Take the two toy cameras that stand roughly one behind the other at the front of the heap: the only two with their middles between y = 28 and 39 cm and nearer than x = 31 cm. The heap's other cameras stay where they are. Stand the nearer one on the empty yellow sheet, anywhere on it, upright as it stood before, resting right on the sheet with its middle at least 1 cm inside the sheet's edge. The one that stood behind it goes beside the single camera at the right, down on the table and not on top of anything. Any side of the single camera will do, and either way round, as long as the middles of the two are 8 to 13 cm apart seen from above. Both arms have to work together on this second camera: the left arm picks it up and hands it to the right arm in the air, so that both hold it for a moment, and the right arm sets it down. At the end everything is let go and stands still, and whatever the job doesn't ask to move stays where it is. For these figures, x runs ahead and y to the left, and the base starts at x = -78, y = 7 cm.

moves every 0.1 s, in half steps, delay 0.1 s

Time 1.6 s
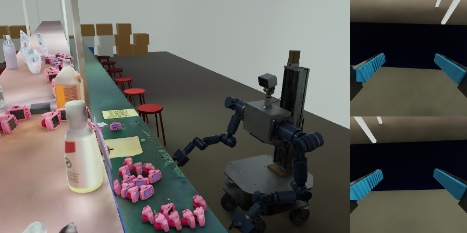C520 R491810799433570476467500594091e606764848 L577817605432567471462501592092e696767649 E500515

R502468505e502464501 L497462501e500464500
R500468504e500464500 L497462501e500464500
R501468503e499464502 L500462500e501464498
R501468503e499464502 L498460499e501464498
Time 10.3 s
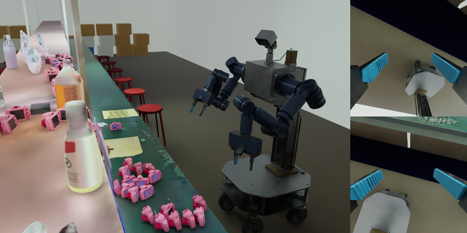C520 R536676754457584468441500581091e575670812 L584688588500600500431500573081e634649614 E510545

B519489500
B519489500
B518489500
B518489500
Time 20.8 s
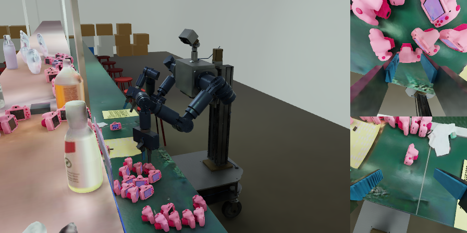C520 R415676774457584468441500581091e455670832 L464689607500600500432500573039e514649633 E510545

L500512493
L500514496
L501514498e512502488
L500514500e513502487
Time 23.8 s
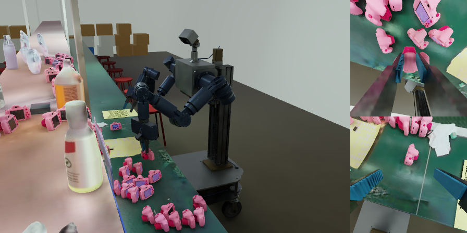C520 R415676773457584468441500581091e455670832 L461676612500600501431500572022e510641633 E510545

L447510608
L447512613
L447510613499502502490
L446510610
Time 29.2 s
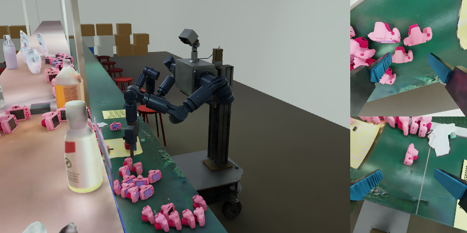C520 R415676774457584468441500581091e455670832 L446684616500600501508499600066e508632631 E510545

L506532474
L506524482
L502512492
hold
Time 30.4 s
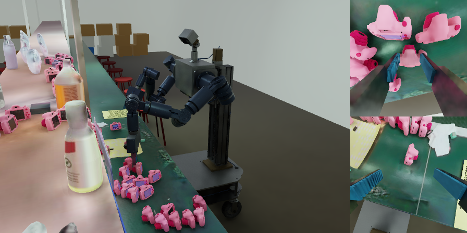C520 R415676774457584468441500581091e455670832 L448693610500600500505500600037e511635628 E510545

L500512500
L500512500
L500508500
L500506500
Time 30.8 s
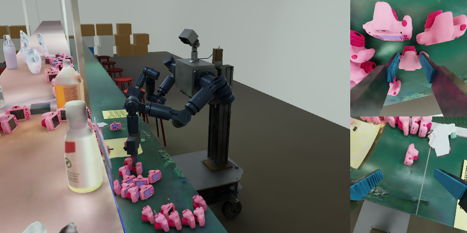C520 R415676774457584468441500581091e455670832 L448695610500600500505500600037e511637628 E510545

hold
hold
hold
hold
L500500500500500500463
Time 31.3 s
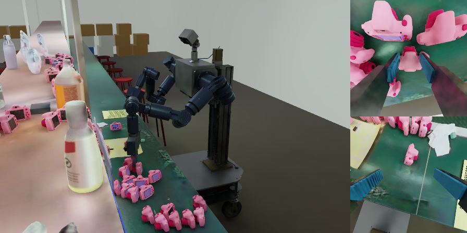C520 R415676774457584468441500581091e455670832 L448696610500600500505500600037e511637628 E510545

L500500500500500500463
L500500500500500500479
L500500500500500500479
L500500500500500500479
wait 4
L500484500
L500470500
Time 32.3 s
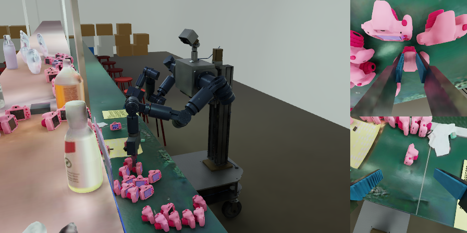C520 R415676774457584468441500581091e455670832 L448696610500600500505500600021e511636628 E510545

L500452500
L500440500
L497418512
Re488496509 L496402523
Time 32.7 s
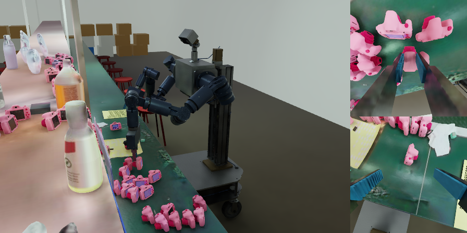C520 R415676774457584468441500581091e455670832 L449685610501600500505500600021e509632628 E510545

Re487494511 L492434565505504503490
L487474604510506503490
L487496616511508502490
L489500617509508501490
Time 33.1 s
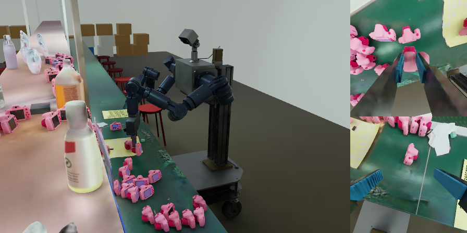C520 R415676774457585469441500581091e454669833 L446674625499600504507496600021e506630633 E510545

R511496481497494501470 L489502617509508501490
R521494466496488502470 L488500618511508502490
R534490443495480504487 L488500618511508502490
R544486426493474503500e497486486 L488500618511508502490
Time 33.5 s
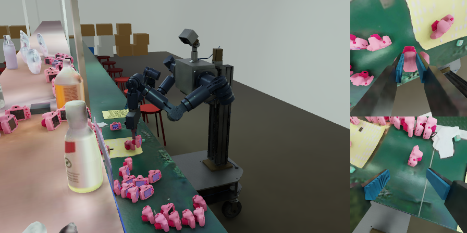C520 R418675769458583464436501577064e454669832 L443674650498599512512489599021e501635643 E510545

R553482411492468505500e494484483 L488500614509508501490
R559480400491464507500 L488500614508508502490e484504539
R563480395491462507500 L487500616510508503490e486502536
R563480395491462507500 L489500617511508502490
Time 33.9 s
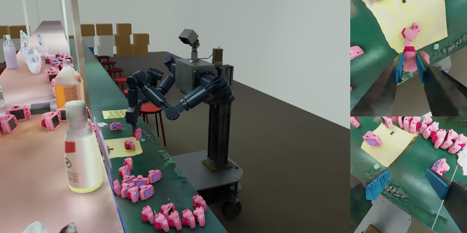C520 R430672749465579450419502559063e454666828 L441674675498598519518482597021e497638653 E510545

R559480400491464504500 L489498608509508501490
R557482408491466504500e475464487 L491498597508506502490
R544486431493474503500e467464497 L492500572506504501490
R530492450498482503500 L494500557504504500490
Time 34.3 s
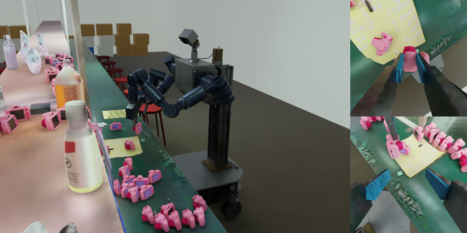C520 R443667728478574437406502535063e454661823 L439674697498597525523476594021e494639663 E510545

R522494464498488503500 L495498539
R518494474497490501500e481480500 L497498528502502501490
R509498489e480484507 L499500513e499496495
L500500504e501496491
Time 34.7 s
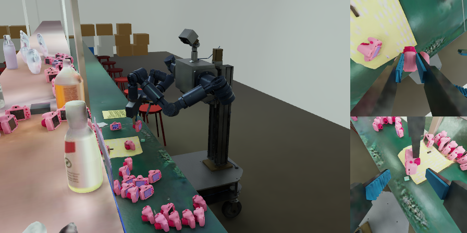C520 R447666721482572433403500526063e451657821 L438674705497596527525474593021e493638667 E510545

hold
hold
hold
hold
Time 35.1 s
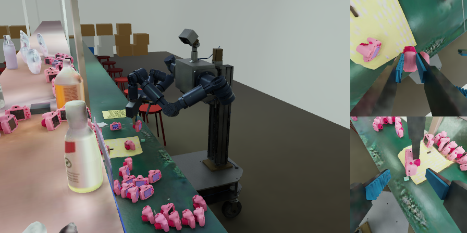C520 R447666721482572433403500526063e450656822 L438674705497596527525474593021e493638666 E510545

R494516494500500500491
R488532488499500502491
R487542483
R486546477497502501500e492506516
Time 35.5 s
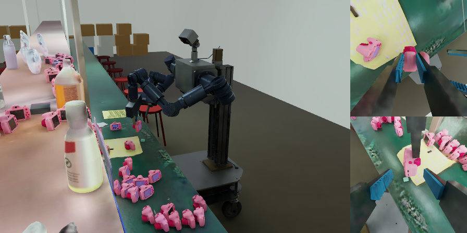C520 R446670719482572433403500526055e450658823 L438674705497596527525474593022e493638666 E510545

R490536478e488496512
R491524480
R495518485
R498512487
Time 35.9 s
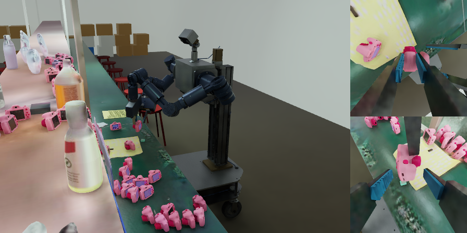C520 R443677715481571433404500527055e449658825 L438674705497596527525474593022e493638666 E510545

R500506493500500500460
R499500497500500500460e492492502
R500498500500500500463e490490501
R500500500500498500469
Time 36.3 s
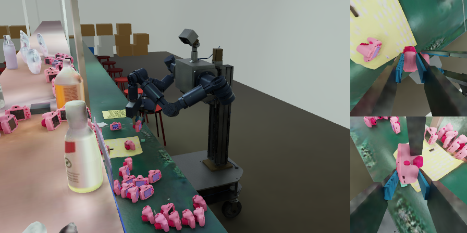C520 R443679713481571433404501528032e449658825 L438674705498596527525475593022e493638666 E510545

R500500500500500500469
R500500500500500500469
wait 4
L500498500500500500515
L500498500500500500515
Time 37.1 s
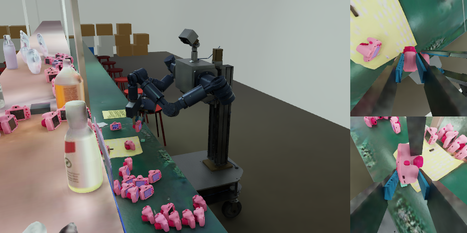C520 R443679713481571433404501527032e449658825 L438674705498596527525475593024e493638666 E510545

L500500500500500500509
hold
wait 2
L500484496
L501468491
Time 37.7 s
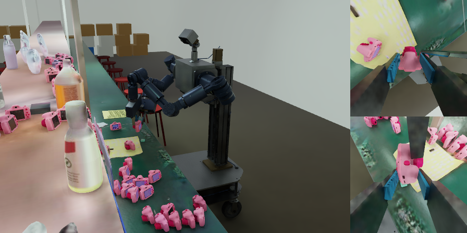C520 R443679713481571432404501527032e449658825 L438673705497596527525475594037e493637666 E510545

R503496514 L504456477
R508492526 L505450464
R502492543 L512462433
R497494556497502501490 L521476410
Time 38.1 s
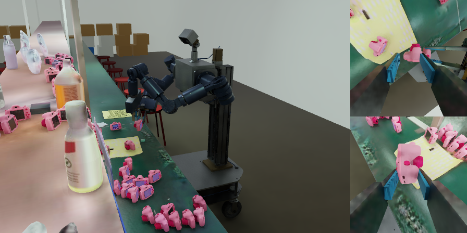C520 R444678717482571432403500526032e448659828 L439665698497596527525475594037e492632663 E510545

R467504576488508500490 L519486421
R439514587482512499490 L513492443e516490446
R425522595479516499490 L510496457e514488453
R422520598478516498490 L506496466
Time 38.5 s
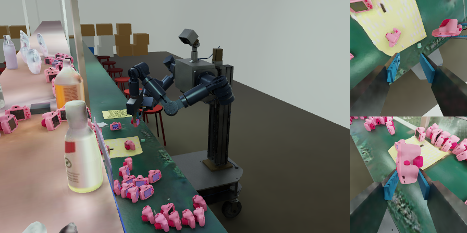C520 R436679733478564427405504532032e447668846 L443662683498596527524474594037e495631652 E510545

R425536593479514499490e519534647 L502498485
R431554587482514499490e528522643
R462564552491508499490
R487572518 Le506490483
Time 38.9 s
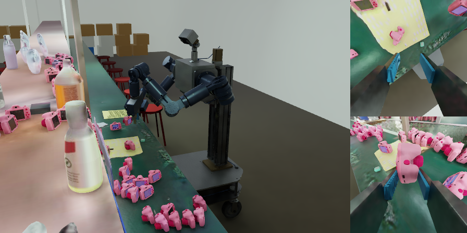C520 R421687750471553421409509540032e452676873 L443662680498596527524475594037e497630649 E510545

R498558503 Le505488480
R499542502e502498520
R500528500e494492518
R499520502
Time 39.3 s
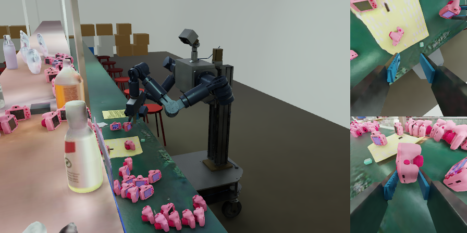C520 R421698752470553420409510540032e456679879 L443662680498596527525474593037e497629647 E510545

R500510500
hold
hold
hold
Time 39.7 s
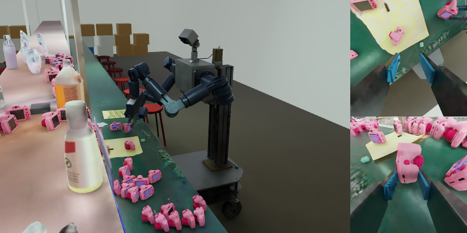C520 R421699752470552420409510540032e456678879 L443662680498596527525474593037e497629647 E510545

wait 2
R500502500
hold
R500504500
R500504500
R500504500e490492508
R500504500e490490508
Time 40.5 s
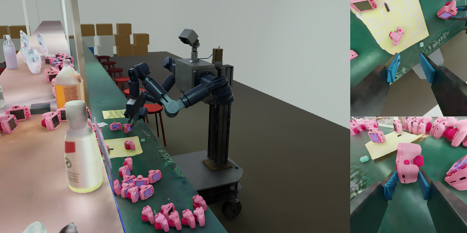C520 R421701752470553420409510541032e456678880 L443662680498596527525474593037e497629647 E510545

R499504502
R499504502
R500506500
R500506500
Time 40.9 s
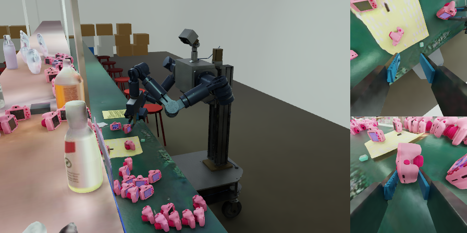C520 R420701752470553420409510541032e455677880 L443662680498596527525474593037e497629647 E510545

R500504500
hold
R500504500
R500506500
